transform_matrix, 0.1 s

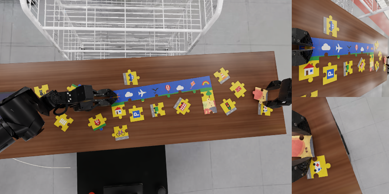R 381 -619 63, 2 0 -100, -94 34 -2, 50. L 411 5 59, 8 -77 -63, -99 -10 -1, 6. Camera 301 -30 929, 12 -10 -99, -7 -99 9
right matrix: -0.336 -0.941 0.021 0.381 -0.942 0.336 -0.001 -0.619 -0.006 -0.021 -1.000 0.063; gripper: 0.050
left matrix: 0.059 -0.995 0.083 0.411 -0.626 -0.102 -0.773 0.005 0.777 -0.007 -0.629 0.059; gripper: 0.006

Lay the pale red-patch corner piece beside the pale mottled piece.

right matrix: -0.335 -0.942 0.018 0.381 -0.942 0.335 -0.003 -0.619 -0.003 -0.018 -1.000 0.063; gripper: 0.043
left matrix: 0.067 -0.995 0.078 0.409 -0.637 -0.103 -0.764 0.008 0.768 0.001 -0.640 0.052; gripper: 0.005
